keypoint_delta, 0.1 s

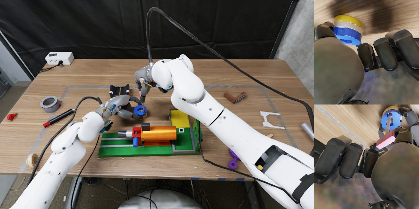R -64 507 501, 1 100 -2, 12 -2 -99, 44, tips -60 -139 229, -58 -195 228, -27 -140 130, -8 -146 122, 9 -152 116. L -92 618 508, 53 84 9, -16 0 99, 55, tips -65 140 220, -68 209 219, -28 152 127, -8 158 118, 9 162 111. Camera 642, -1 74 67, 100 2 0

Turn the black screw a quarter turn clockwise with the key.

R503486501502500492500501510t500500500i500500500 L500502499499500492497500508m500500500r500500500
